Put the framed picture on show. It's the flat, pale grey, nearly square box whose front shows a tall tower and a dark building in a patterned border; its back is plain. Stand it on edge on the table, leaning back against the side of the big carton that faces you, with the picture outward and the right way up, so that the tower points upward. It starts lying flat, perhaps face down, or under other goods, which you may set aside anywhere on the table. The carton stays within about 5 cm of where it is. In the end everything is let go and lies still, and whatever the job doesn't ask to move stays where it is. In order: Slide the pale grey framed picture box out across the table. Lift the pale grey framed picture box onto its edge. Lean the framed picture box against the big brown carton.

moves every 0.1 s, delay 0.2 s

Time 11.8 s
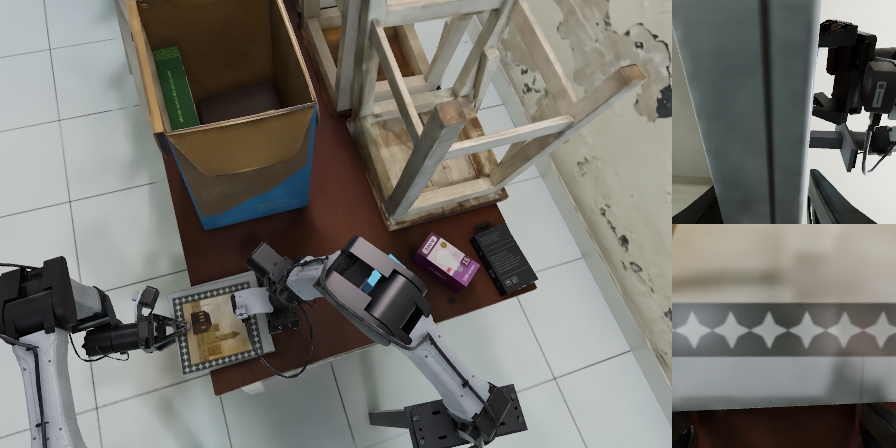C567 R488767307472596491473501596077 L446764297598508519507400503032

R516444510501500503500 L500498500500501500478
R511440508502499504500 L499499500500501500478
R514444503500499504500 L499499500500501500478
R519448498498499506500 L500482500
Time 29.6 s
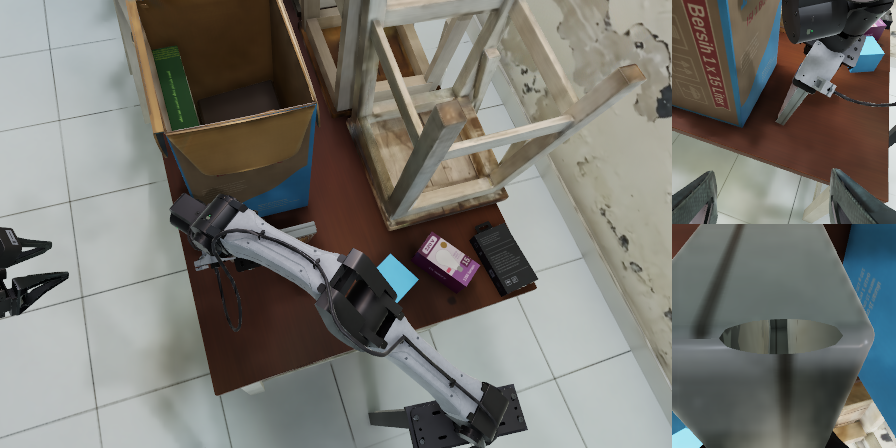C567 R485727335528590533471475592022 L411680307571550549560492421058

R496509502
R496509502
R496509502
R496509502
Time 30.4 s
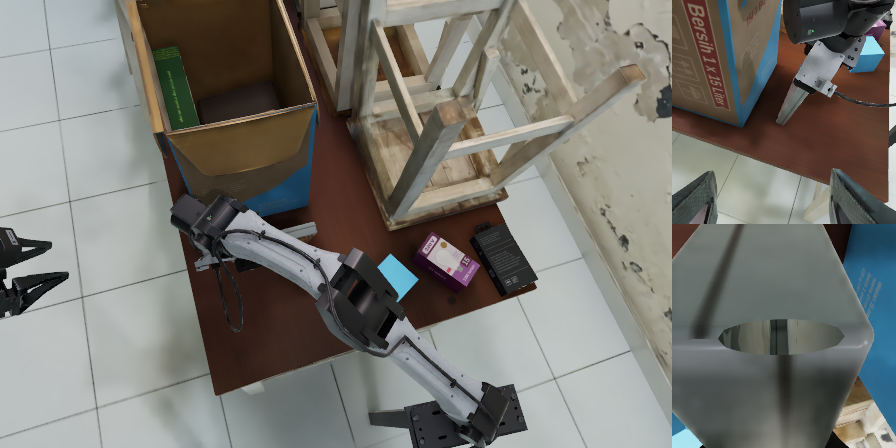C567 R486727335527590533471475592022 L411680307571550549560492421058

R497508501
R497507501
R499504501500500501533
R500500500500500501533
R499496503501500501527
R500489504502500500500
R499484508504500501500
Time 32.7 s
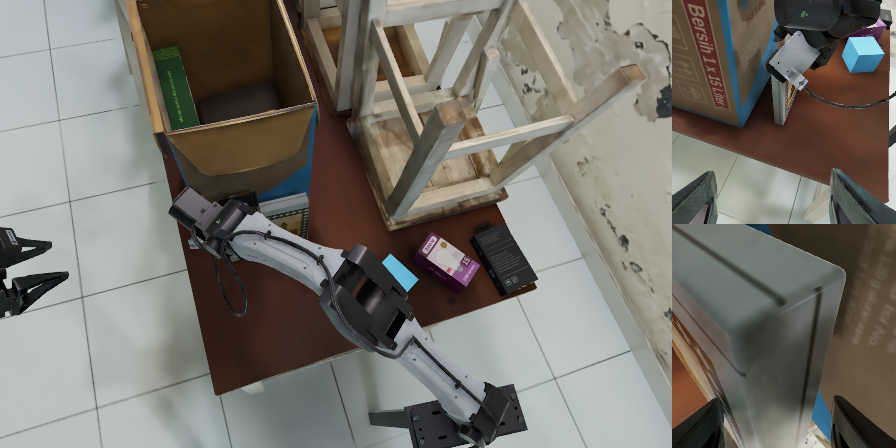C567 R480724351517576563475442577053 L411680307571550549560492421058

R497479517509501504500
R497480516509501503500
R498480514507501503500
R499482510505501502500
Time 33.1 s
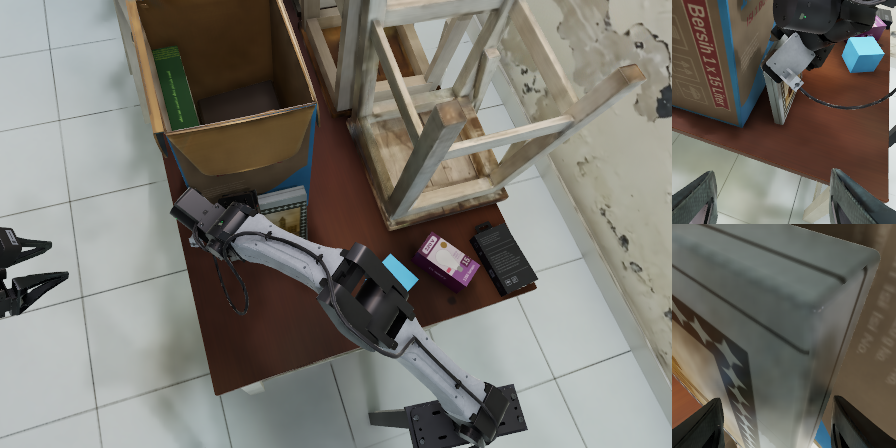C567 R479724353516573566475438575053 L411680307571550549560492421058

R500484508504501502500
R501485507503501501500
R501485506503501501500
R502486506
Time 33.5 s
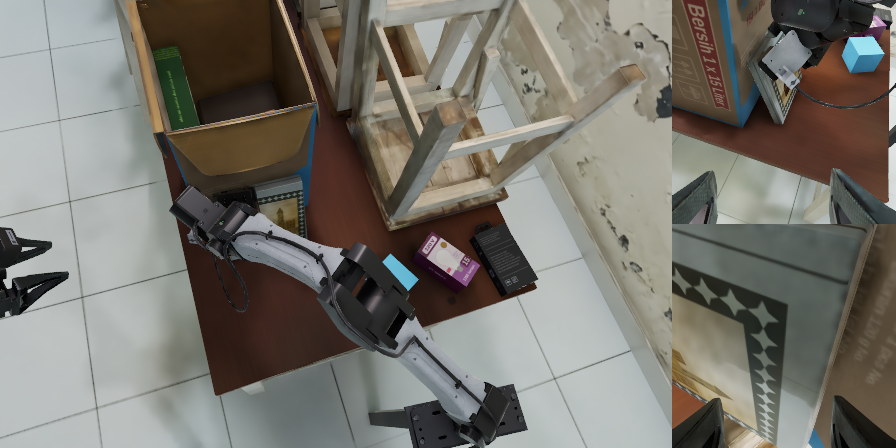C567 R479723355515571568476436573053 L411680307571550549560492421058

R501486505
R500487504
R499489502
R498493501
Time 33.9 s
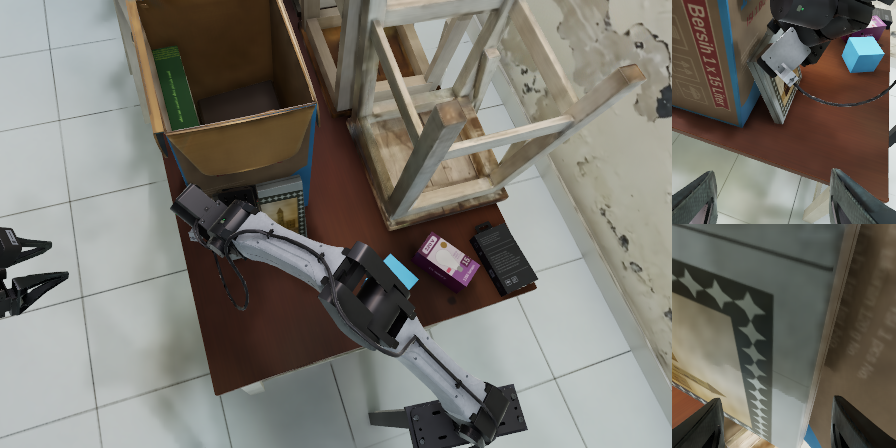C567 R479721356516570569476435572053 L411680307571550549560492421058

R498497500
hold
hold
hold
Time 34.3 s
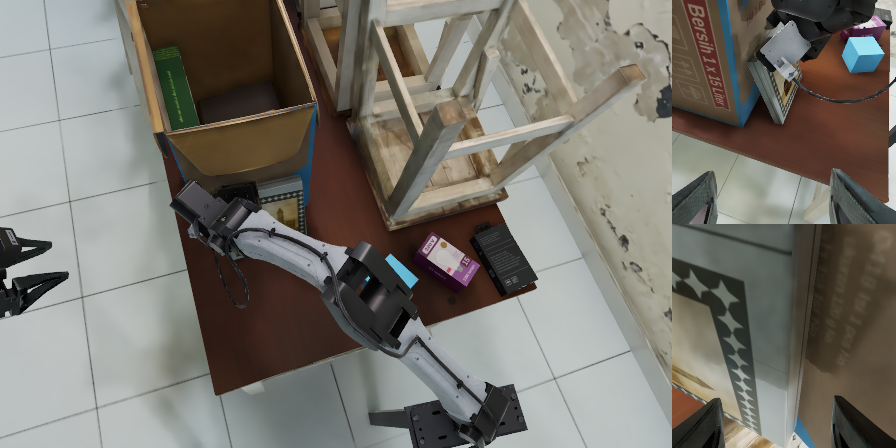C567 R479719357515570570477434571053 L411680307571550549560492421058

hold
R500502499
R500503499
R501503499
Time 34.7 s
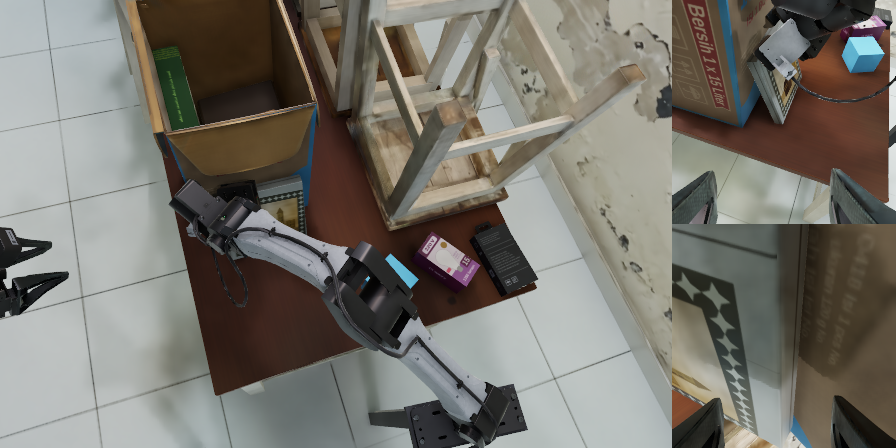C567 R479718357515569571477433571053 L411680307571550549560492421058

R501503498
R501504498
R501504498
R503495495
R504486492
R507474481
R511461471
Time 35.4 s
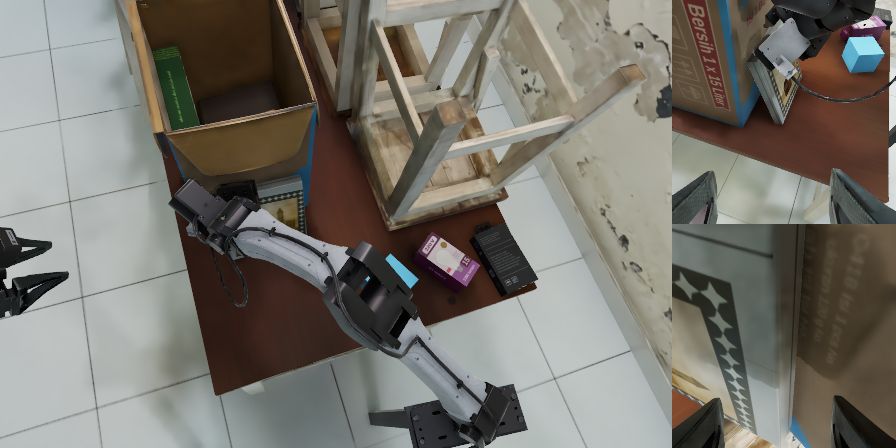C567 R479718357515570570477433571053 L411680307571550549560492421058

R518460464
R523467460
R526480464
R530490468
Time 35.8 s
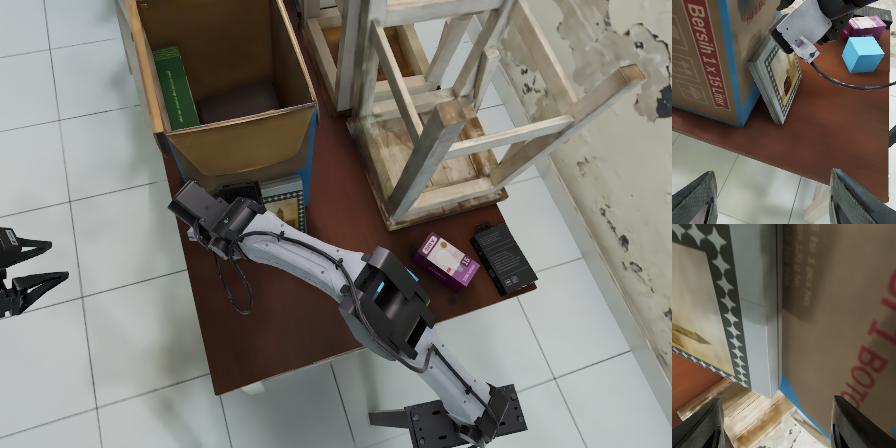C567 R482707350514570570476433571053 L411680307571550549560492421058

R529494472
R526494475
R519492480501502503500
R510494487502502503500
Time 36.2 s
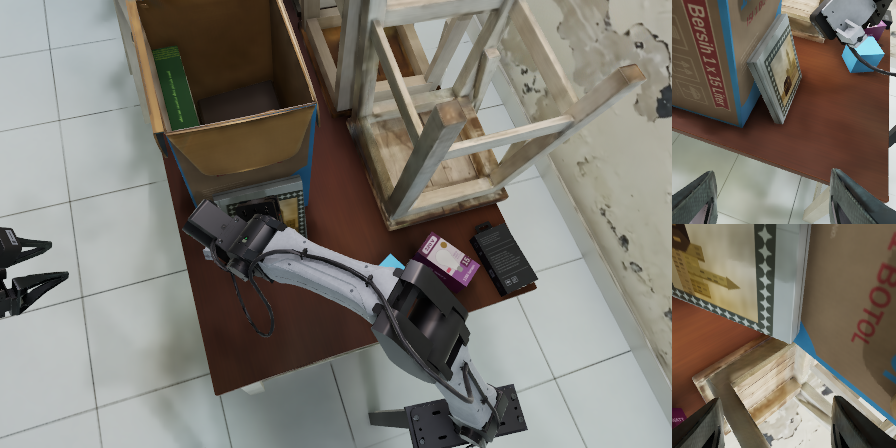C567 R492701340516570569474435572053 L411680307571550549560492421058

R509497489502501503500
R509499489501501502500
R510500488
R506497490502501503500
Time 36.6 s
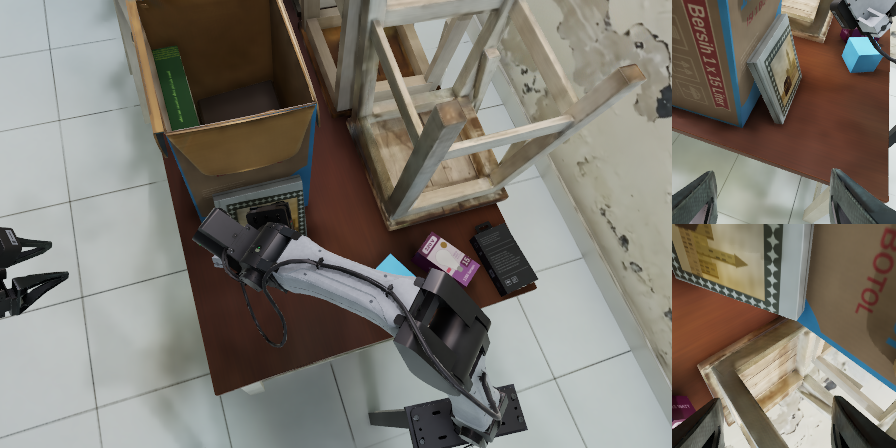C567 R496698336516570569475435572053 L411680307571550549560492421058

R506498490502502503500
R507500490501502503500
R507500491501502503500
R508500491
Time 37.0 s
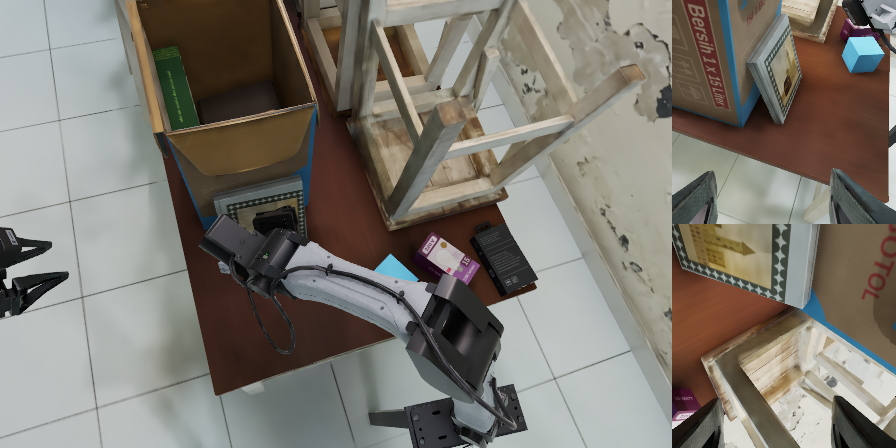C567 R498697334516570570475435571053 L411680307571550549560492421058

R505501492
R503502494
R501504495
R502505495
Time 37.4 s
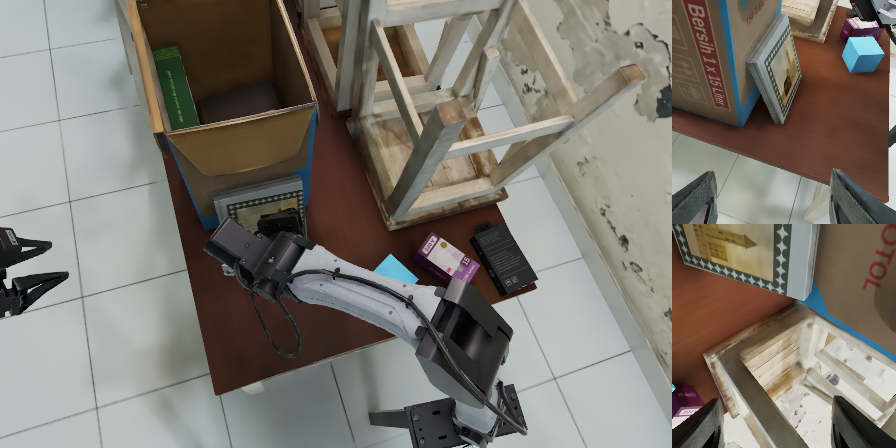C567 R500696332515570570476434571053 L411680307571550549560492421058

R502505495
R502505495
R500503497
hold
R498498501
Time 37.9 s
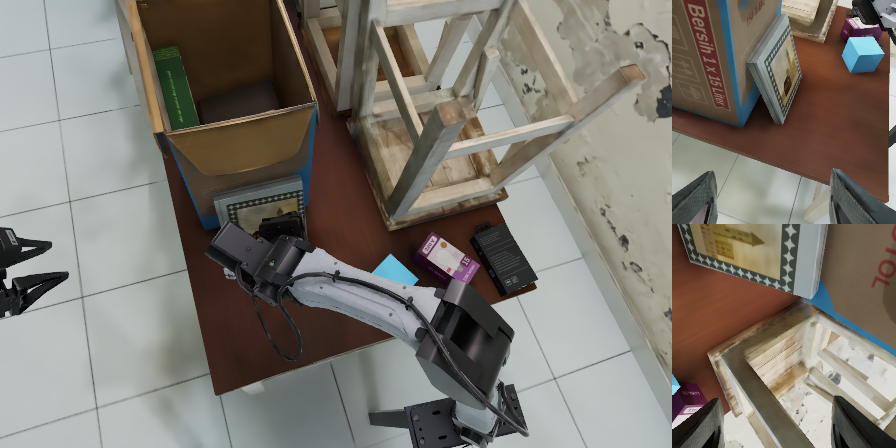C567 R501697331516570569476435572053 L411680307571550549560492421058

R499498501
hold
hold
hold
